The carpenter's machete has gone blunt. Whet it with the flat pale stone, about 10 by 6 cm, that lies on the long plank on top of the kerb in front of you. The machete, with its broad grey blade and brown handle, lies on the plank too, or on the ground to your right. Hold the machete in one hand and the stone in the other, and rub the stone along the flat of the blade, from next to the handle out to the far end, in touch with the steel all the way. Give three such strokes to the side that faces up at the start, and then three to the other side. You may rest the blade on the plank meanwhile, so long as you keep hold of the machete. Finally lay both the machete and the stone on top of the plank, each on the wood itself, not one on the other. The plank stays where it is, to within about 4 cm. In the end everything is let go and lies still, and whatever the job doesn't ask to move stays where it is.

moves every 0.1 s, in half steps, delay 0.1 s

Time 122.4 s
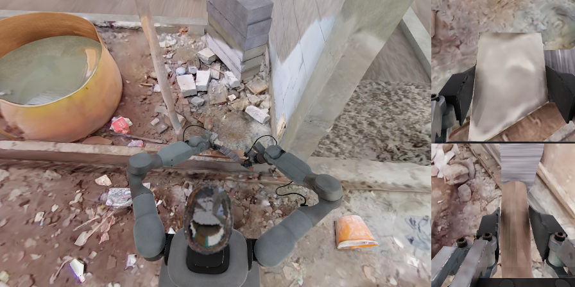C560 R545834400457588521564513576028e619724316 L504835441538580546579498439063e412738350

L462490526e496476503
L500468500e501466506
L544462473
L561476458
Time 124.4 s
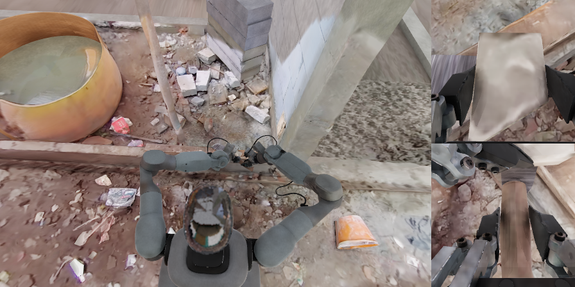C560 R545834400457588521564513576028e619724316 L536830416536580548580500440063e426736355

L459510530
L443512541
L429514552
L430514552
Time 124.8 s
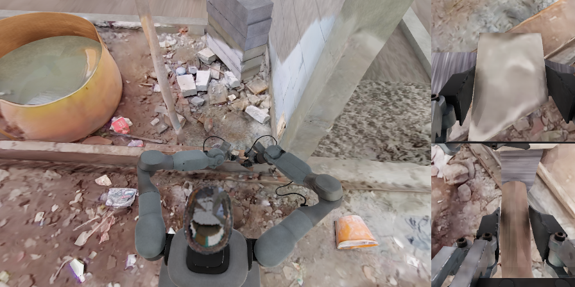C560 R545834400457588521564513576028e619724316 L530831421537580548580499440063e423736354

L432512550
L430512550
L430512550
L432512548
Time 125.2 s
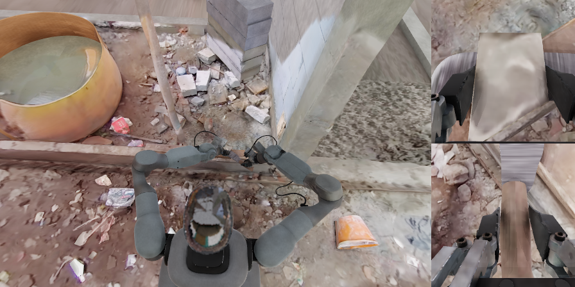C560 R545834400457588521564513576028e619724316 L518833430537580548580499440063e418735353

L430512548
L430512548
L430512548
L428512548
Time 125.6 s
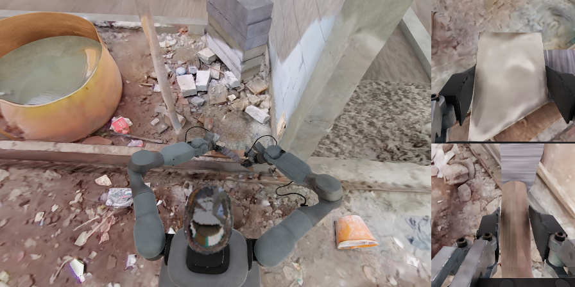C560 R545834400457588521564513576028e619724316 L507834439537580547580499439063e414734352

L428512548
L464490525
L500466500
L546462473500502502490
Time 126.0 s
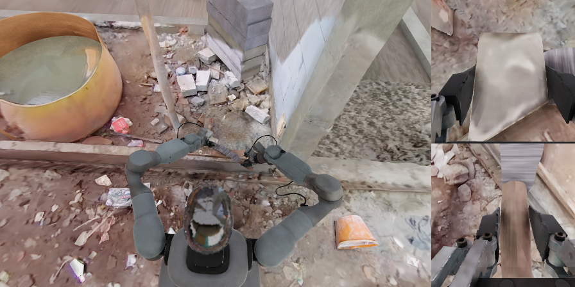C560 R545834400457588521564513576028e619724316 L497834445535580548581501441063e412733351

L560472460
L562486452
L562488452
L561488456
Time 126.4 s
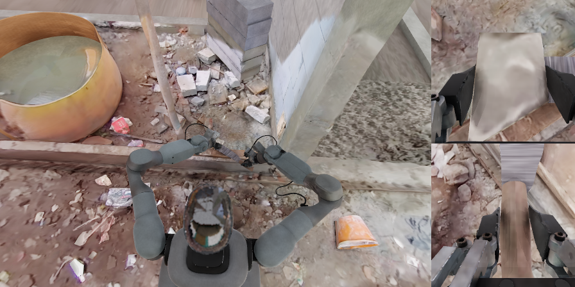C560 R545834400457588521564513576028e619724316 L508828438534581548580502440063e414731352

L562490454e526490509
L560494452500500500490e529492511
L556498451
L557502448
